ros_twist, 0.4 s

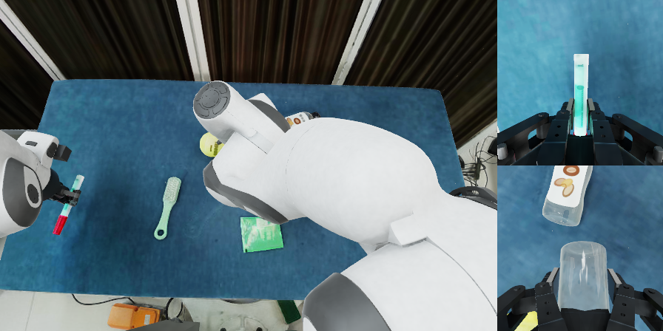R 538 -3 73, 18 -24 -95, -81 -59 0, 52. L 362 426 93, 0 -1 -100, -13 -99 1, 14. Camera 181 -6 873, 36 2 -93, 8 -100 1

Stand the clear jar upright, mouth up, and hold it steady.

right_twist: {linear: {x: -0.014, y: -0.031, z: -0.005}, angular: {x: 0.41, y: 0.25, z: -0.23}}
right_gripper: {position: 0.012}
left_twist: {linear: {x: 0.014, y: -0.141, z: -0.011}, angular: {x: 0.00, y: -0.01, z: -0.45}}
left_gripper: {position: 0.000}
